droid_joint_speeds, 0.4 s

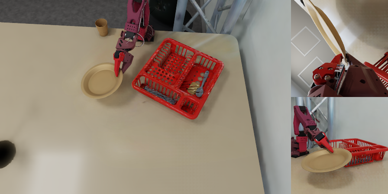R joints 16 -10 54 -24 -41, 268 -98 96, 87 -31 -38, -5 72 -69, 4. Camera 694 11 740, -45 0 -89, 0 100 0

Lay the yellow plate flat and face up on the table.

[0.35, 0.85, -0.48, -0.34, 0.27, 1.00]
